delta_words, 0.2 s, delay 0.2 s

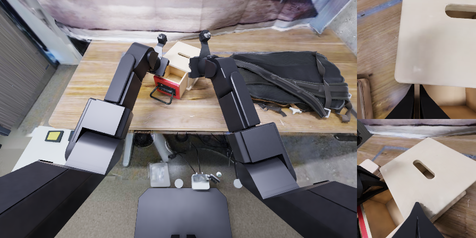R 47 385 462, -46 53 71, 89 21 41, 0. L -70 433 487, 26 83 50, 89 0 -46, 5. Base. Camera 509, 0 87 50, 100 0 0

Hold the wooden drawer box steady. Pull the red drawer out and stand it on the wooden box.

R right 3 down 12 near 2 tipnear 1 tipright 1 L left 12 near 23 tipnear 2 cw 3 tipleft 1 close 5 B500500500
